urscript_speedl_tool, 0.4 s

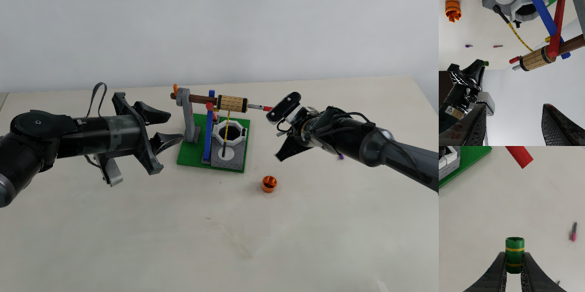R 190 573 426, 0 82 57, 75 -38 54, 14. L -94 434 336, 68 53 50, -50 -16 85, 48. Camera 714, 0 83 56, 100 0 0

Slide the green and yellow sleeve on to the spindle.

speedl(in_tool([0.051, 0.021, -0.010, -0.07, 0.22, -0.66]), a=5) # right
rq_move(255) # right
speedl(in_tool([0.000, 0.000, 0.000, 0.00, 0.00, 0.00]), a=5) # left
rq_move(132) # left
